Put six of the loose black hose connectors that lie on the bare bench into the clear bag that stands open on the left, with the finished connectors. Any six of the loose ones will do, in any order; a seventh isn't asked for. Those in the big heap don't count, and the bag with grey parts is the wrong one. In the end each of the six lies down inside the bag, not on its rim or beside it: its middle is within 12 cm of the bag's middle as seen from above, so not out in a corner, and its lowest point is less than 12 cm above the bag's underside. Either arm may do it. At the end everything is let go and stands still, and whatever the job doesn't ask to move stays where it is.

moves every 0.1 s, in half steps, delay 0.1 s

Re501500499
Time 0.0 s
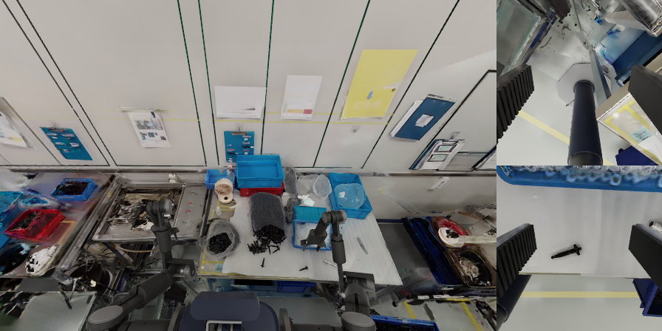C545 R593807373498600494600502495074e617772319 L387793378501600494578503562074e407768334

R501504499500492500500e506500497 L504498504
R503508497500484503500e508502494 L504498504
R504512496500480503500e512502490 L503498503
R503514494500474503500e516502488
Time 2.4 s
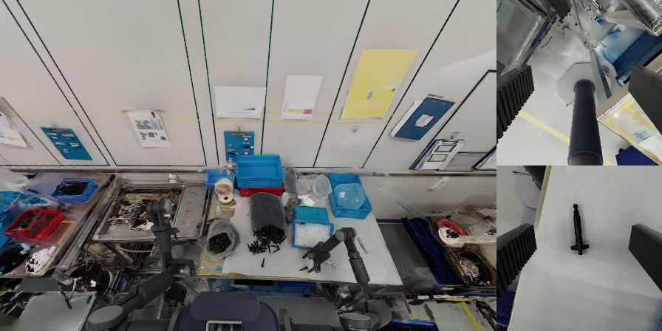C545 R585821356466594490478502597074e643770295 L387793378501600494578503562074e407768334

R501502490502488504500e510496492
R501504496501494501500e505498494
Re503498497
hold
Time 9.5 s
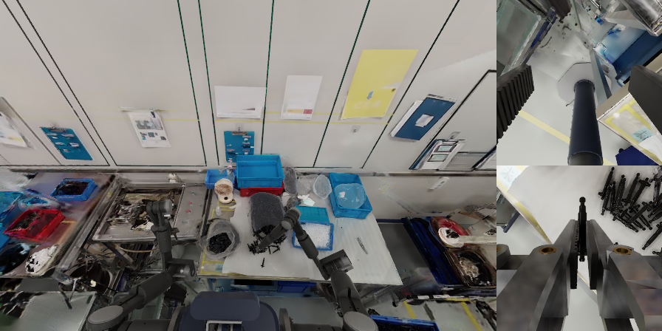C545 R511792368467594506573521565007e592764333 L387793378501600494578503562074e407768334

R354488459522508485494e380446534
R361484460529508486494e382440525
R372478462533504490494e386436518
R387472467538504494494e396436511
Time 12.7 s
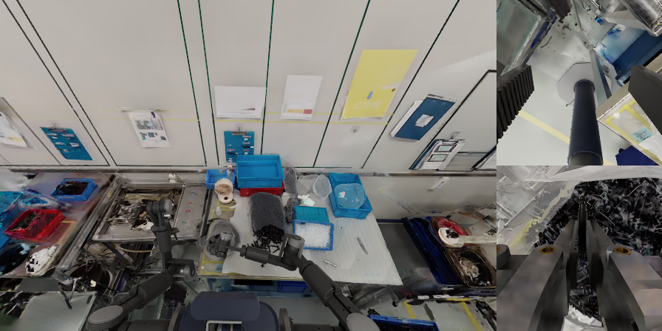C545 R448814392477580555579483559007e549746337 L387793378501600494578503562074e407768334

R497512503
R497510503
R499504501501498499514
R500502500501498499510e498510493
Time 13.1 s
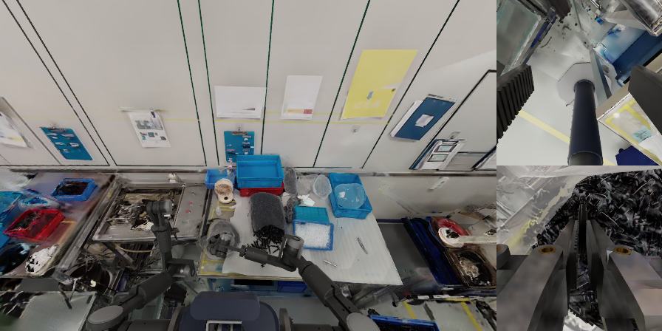C545 R448816393477580555579482559007e548747336 L387793378501600494578503562074e407768334

R499500499500500500508e498510493
R498502496
hold
hold
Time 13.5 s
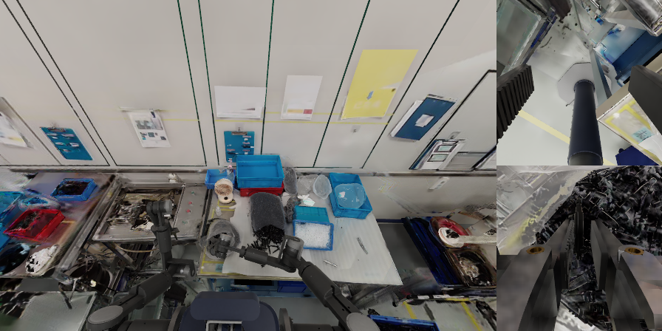C545 R448817393477580555578482559015e548748336 L387793378501600494578503562074e407768334

R504486493
R505472486
R508452470
R518438457
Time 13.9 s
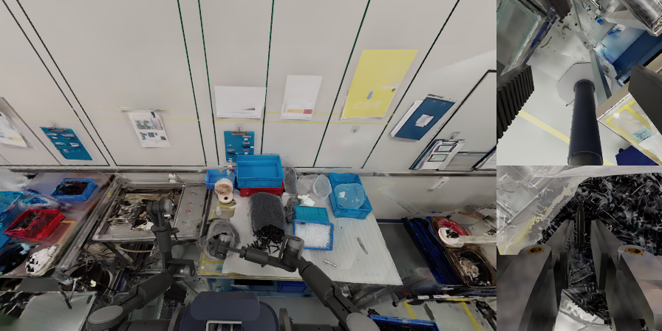C545 R448812390477580555578482559015e549747336 L387793378501600494578503562074e407768334

R527428446497514503500
R538424437492530506500
R545424436490534508500
R551426441490534508500
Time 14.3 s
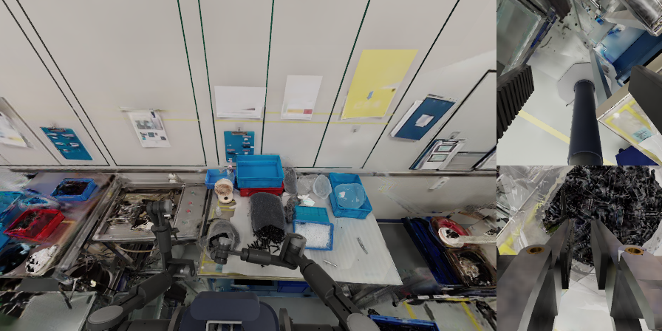C545 R457798378485583554587486546015e550745338 L387793378501600494578503562074e407768334

R566430452490534505528
R570432461492534506528
R567444474490534508519
R556456486490534508500
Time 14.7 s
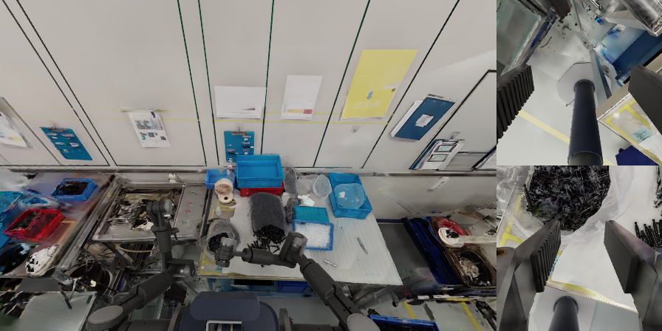C545 R472784367495586551597493522040e548742339 L387793378501600494578503562074e407768334

R531478496494518503500e505484510
R506494500e506486508
R503498503
hold
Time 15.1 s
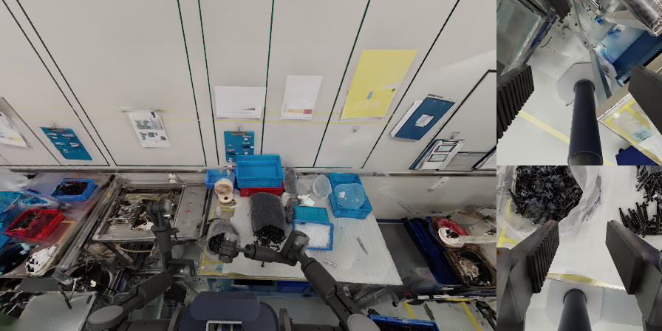C545 R477780366499588548599496511041e550741340 L387793378501600494578503562074e407768334

hold
R519518506499506501500e518516501
R569566517495520506500e567552501
R631624519489534509500e624592491
R680662504486542506500e664612471
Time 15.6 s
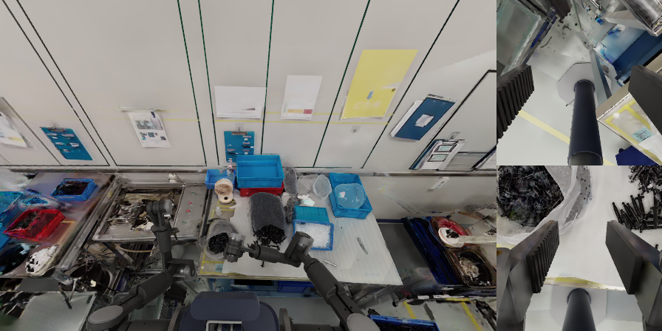C545 R487788368500589545600500501041e559747339 L387793378501600494578503562074e407768334

R697666476486542504500e673608449
R681642462487536499500e654584440
R623594463490522496500e600550453
R553540480496508496500e541520478
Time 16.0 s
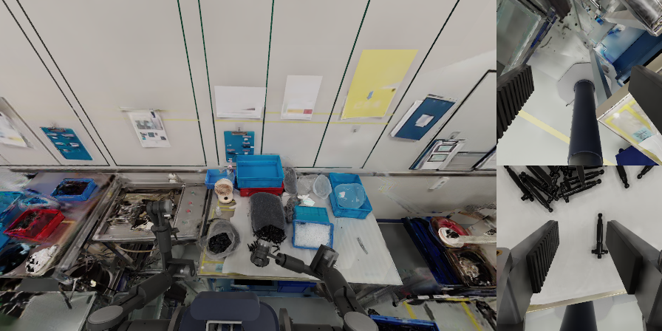C545 R522818364509593536596501473041e588766331 L387793378501600494578503562074e407768334

R513510495
hold
hold
hold
R500504500500500500488
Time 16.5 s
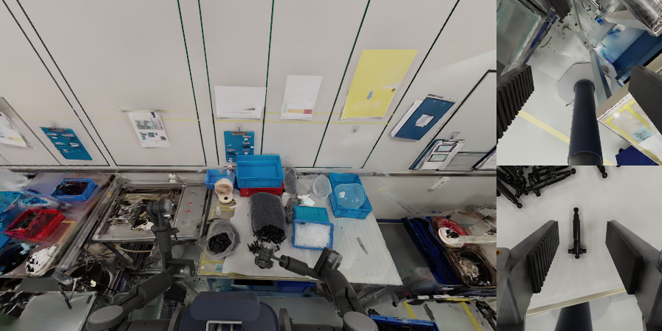C545 R526821363511593535596500471041e593768329 L387793378501600494578503562074e407768334

R499508501500500500488
R499508501500498500491
R499508499e510484512
R500506500e511480515
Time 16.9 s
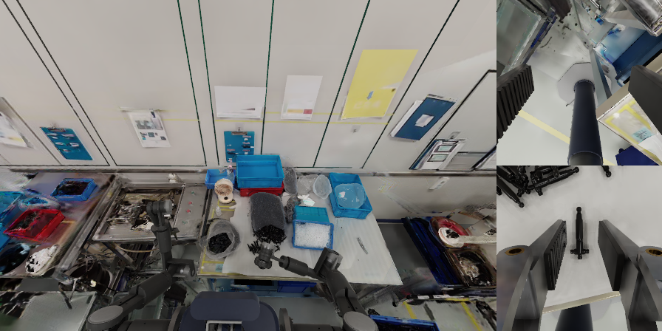C545 R525822363510593536596501472028e593768329 L387793378501600494578503562074e407768334

R503502506
R500504503
R499506501
R499506501e508484512
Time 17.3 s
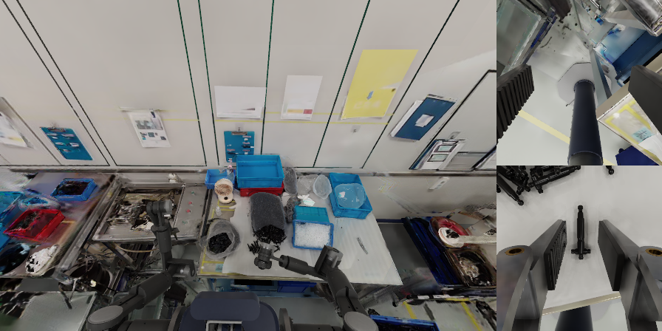C545 R524823363510593536596501472028e594765331 L387793378501600494578503562074e407768334

R499504501e509478517
R502502504500498500500
R500504503
R501504501
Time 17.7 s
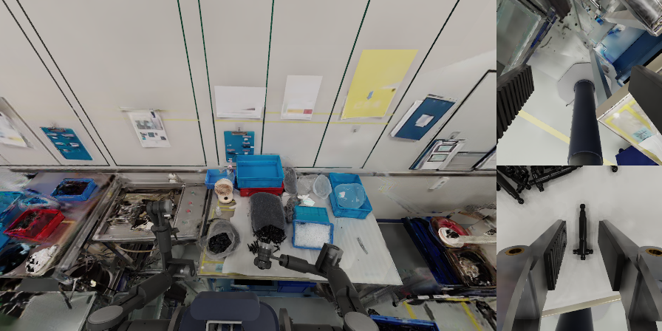C545 R524824363509593536596501473028e594763333 L387793378501600494578503562074e407768334

R500504500
R499504501e505482513
R499506501500498500500e506478517
R503500506
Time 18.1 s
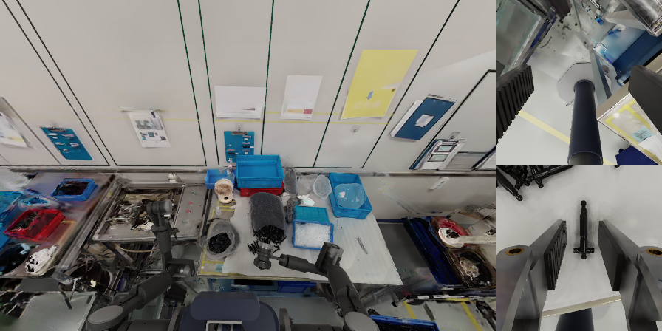C545 R524825363509593535596501473028e595762334 L387793378501600494578503562074e407768334

hold
hold
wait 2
R500506500
R503514500
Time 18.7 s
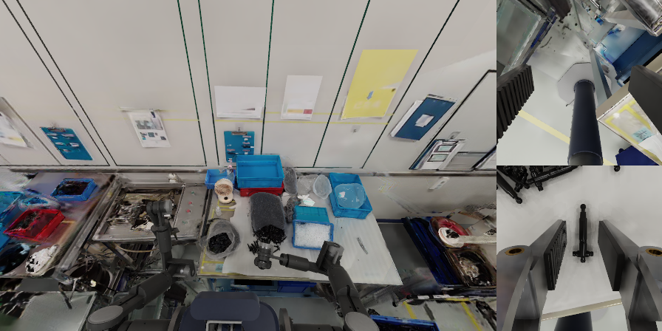C545 R524825364509593536597501474028e596761334 L387793378501600494578503562074e407768334

R503514500
R503514500
R500510500e502486510
R501508499e501480514
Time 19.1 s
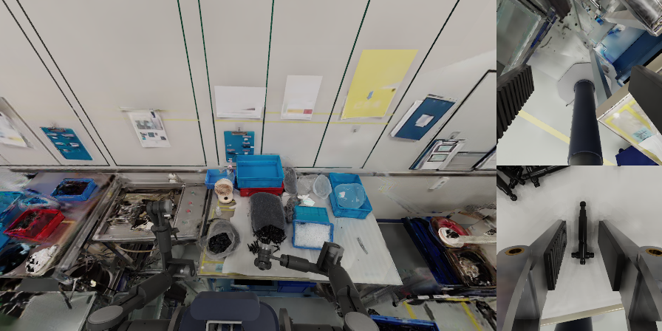C545 R524828364509593535596501474028e596761334 L387793378501600494578503562074e407768334

R501502501501500499471
R501500501501500499471
R497500500500500500483
R497500500500500500494
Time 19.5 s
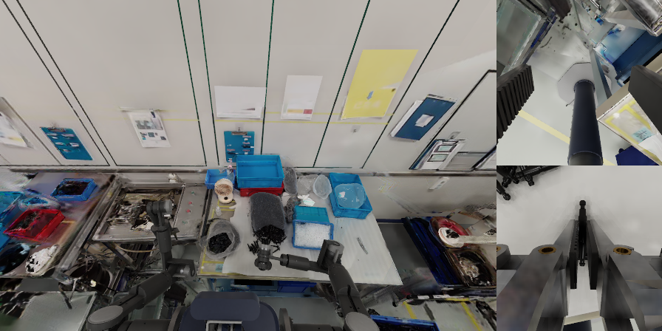C545 R525829364509593536596500473007e597759336 L387793378501600494578503562074e407768334

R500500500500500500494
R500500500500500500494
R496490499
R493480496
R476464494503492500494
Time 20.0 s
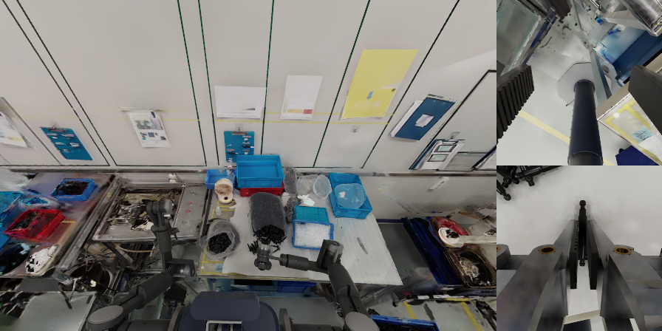C545 R525828364510593536596500473007e595758336 L387793378501600494578503562074e407768334

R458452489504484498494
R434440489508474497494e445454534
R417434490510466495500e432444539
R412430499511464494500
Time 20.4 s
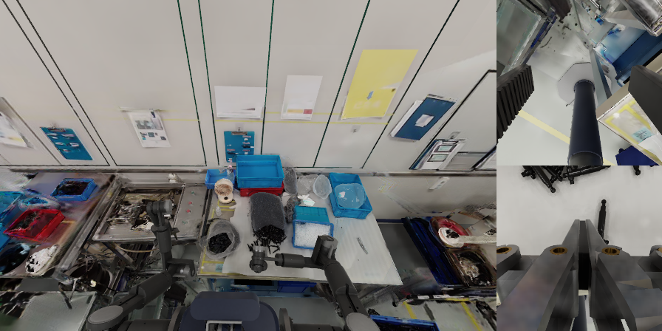C545 R515818361506591540599499487000e589753340 L387793378501600494578503562074e407768334

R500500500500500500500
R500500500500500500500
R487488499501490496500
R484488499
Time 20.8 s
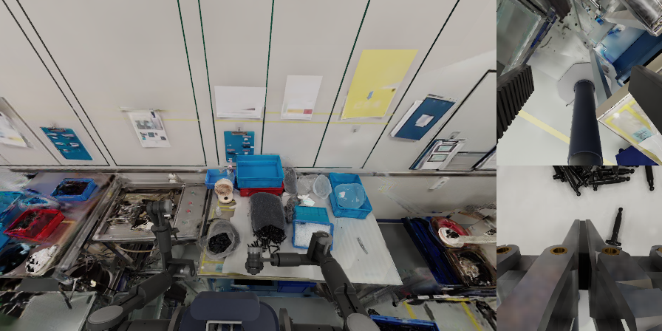C545 R509813361505590543600496497000e583749343 L387793378501600494578503562074e407768334

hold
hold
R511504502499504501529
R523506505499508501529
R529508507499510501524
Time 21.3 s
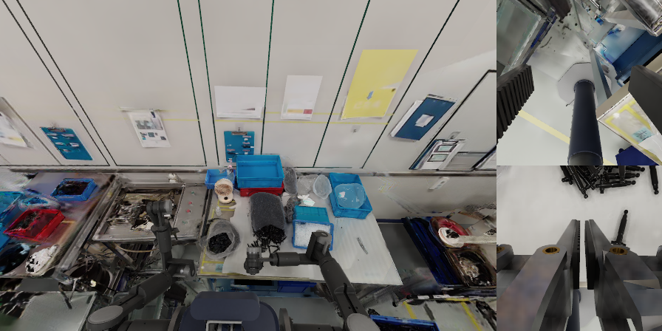C545 R509813361504590543600497496013e583748343 L387793378501600494578503562074e407768334

R529508507497510503507
R529508507497510503500e526484507
R523506507499508501500e520478510
R522506509499506499500
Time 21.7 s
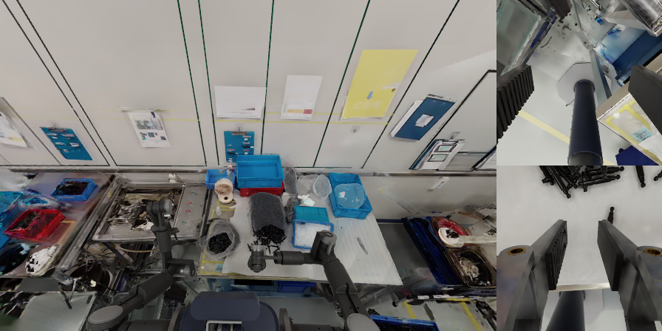C545 R514814362505591541599499489027e588748343 L387793378501600494578503562074e407768334

R520512505497508500500
R520514505499508501500
R517514505499508501500
R516512503499508501500e514488505
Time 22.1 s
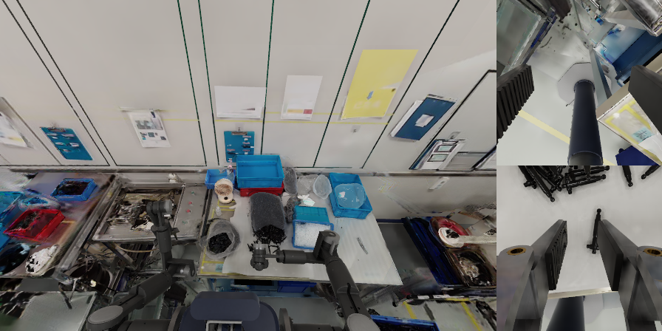C545 R519817363507592539599499484027e591747344 L387793378501600494578503562074e407768334

R514510502499506501500e513482506
R514508505500504500500
R510508504500504500500
R507510501499504501500
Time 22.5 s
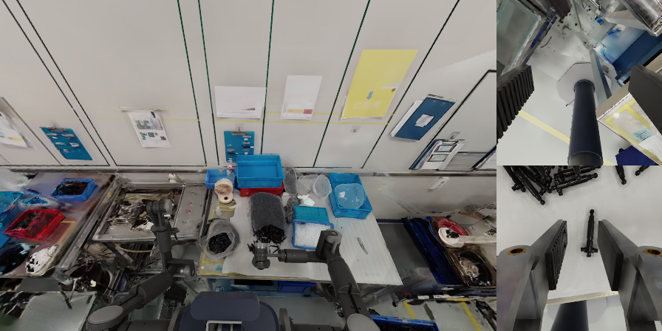C545 R521818364508592538598500480027e594745344 L387793378501600494578503562074e407768334

R504510501e504488504
R504510501e502484507
R506506503501502499500
R504508501
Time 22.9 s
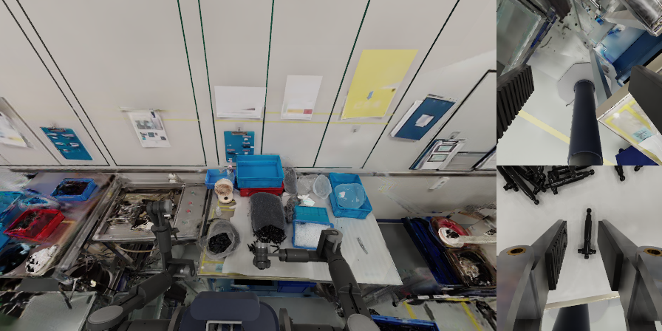C545 R522821364508592538598501478027e595744344 L387793378501600494578503562074e407768334

R500508500499502501500
R503506500
R503506500e499484507
R503506500e498482509
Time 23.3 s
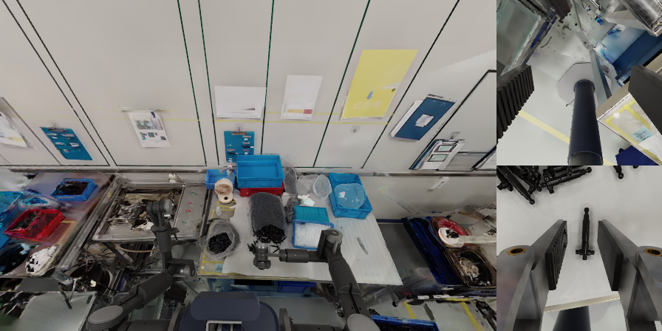C545 R522822364508593537597501477027e595744344 L387793378501600494578503562074e407768334

R503502503500502497500
R501504501
R499504501
R500504500
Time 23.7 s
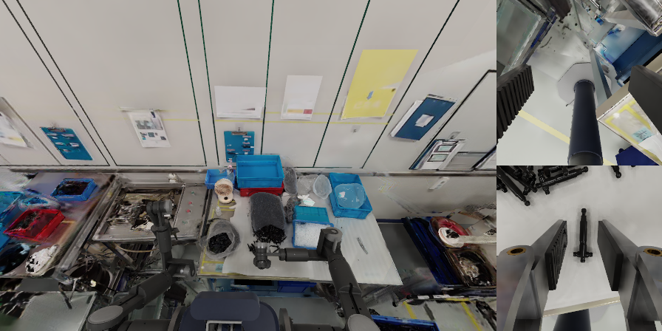C545 R523823364509593537597500475027e595742345 L387793378501600494578503562074e407768334

R501504499e503486506
R500506500499502501500e502482507
R502504504
R503504503
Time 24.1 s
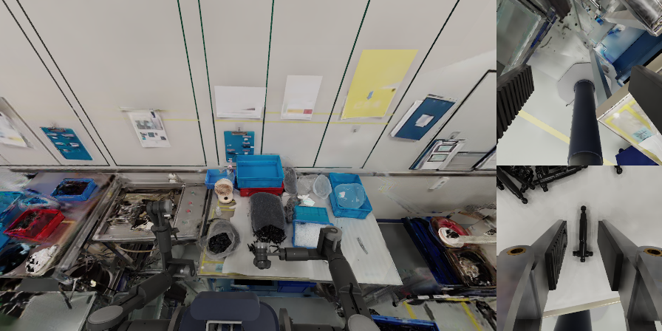C545 R523824364509593536597501475027e595741346 L387793378501600494578503562074e407768334

R503504500
hold
hold
Re499490504
Re499490504
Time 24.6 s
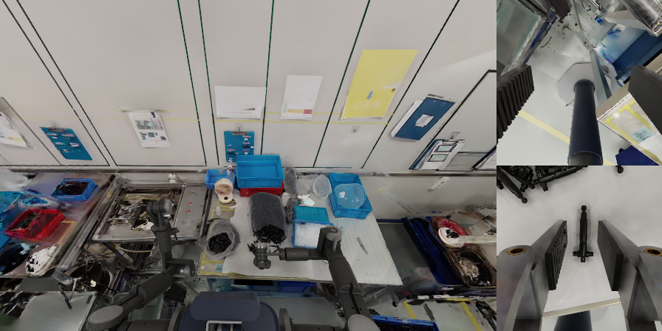C545 R523825364509593536597501475027e595741346 L387793378501600494578503562074e407768334

hold
hold
hold
R499504501
R497506500
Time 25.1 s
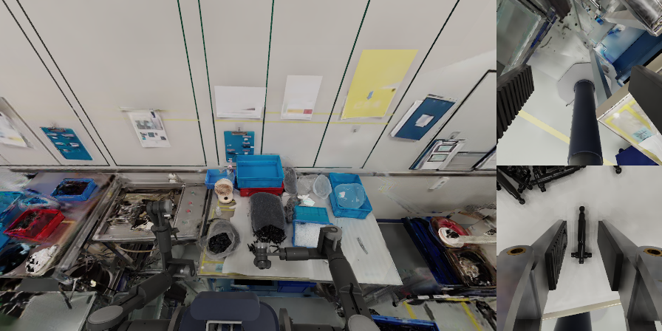C545 R524825364509593536597501474027e595740346 L387793378501600494578503562074e407768334

R499508499
R499508499500502500500
R501506499
R500506497e497486506
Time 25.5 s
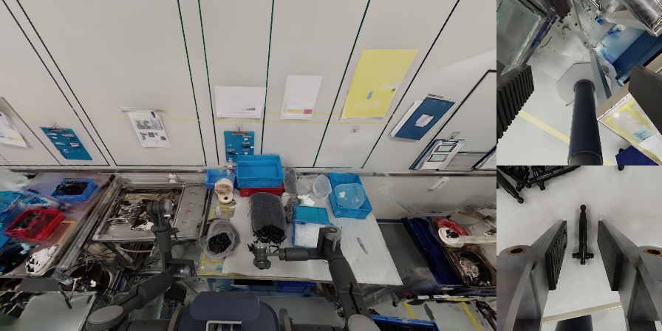C545 R523826364509593536596501474027e595740346 L387793378501600494578503562074e407768334

R499504499e496484507
hold
R500502500
R500506500
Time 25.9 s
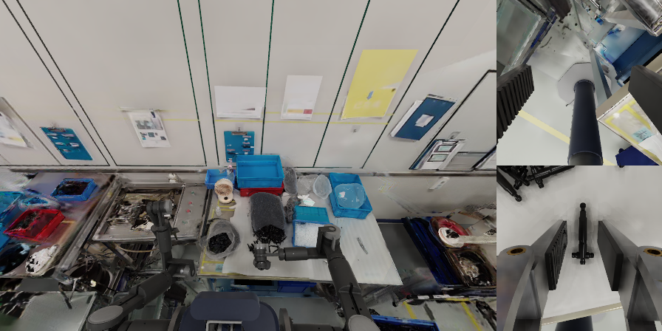C545 R523827364509593536596501474027e594739347 L387793378501600494578503562074e407768334

R499506499
R499504499
R500504500e497486506
R500504500e497484506
